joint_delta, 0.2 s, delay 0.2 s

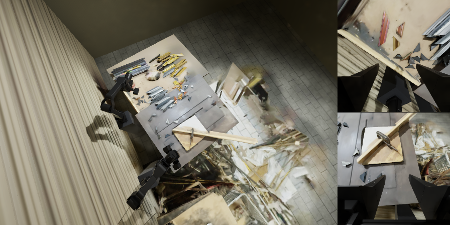R joints 24 76 59 -40 10 15, 322 -192 198, 57 7 -82, 11 -99 -1, 54. L joints 47 89 64 -65 0 -1, 178 500 129, 1 2 -100, 75 -66 -1, 86. Camera 296 -107 1340, 10 22 -97, 91 -42 0

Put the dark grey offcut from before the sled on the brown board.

R630652491549511591490
